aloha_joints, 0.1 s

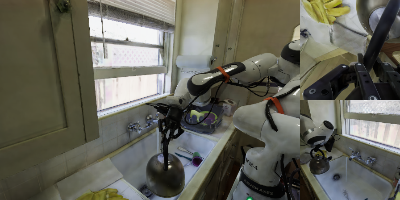R joints -114 55 106 -159 -10 133 -128, 339 141 251, -12 69 -71, -69 -57 -44, 21. Camera 0 616 614, 65 -71 -28, -73 -68 1
[-1.981, 0.953, 1.844, -2.777, -0.182, 2.325, -2.233, 0.23]

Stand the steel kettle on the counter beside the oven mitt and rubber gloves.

[-1.902, 0.936, 1.890, -2.791, -0.155, 2.397, -2.168, 0.00]
